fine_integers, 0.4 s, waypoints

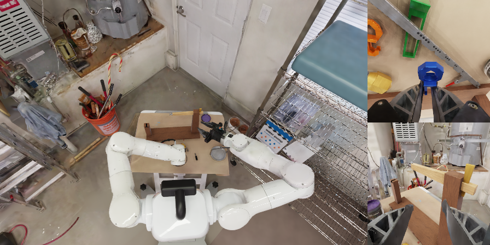R 469 -129 267, 63 71 -31, 75 -66 0, 39. L 417 44 59, 51 16 -85, -9 99 13, 12. Camera -99 3 1283, 50 -3 -86, -3 -100 2
46922,-12860,26662,-20171,-9071,-14603,3931,41716,4406,5852,-752,25931,2077,1238

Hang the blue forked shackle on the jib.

46918,-12857,26657,-20160,-9059,-14607,3978,43119,5274,11698,-5808,27701,-288,0
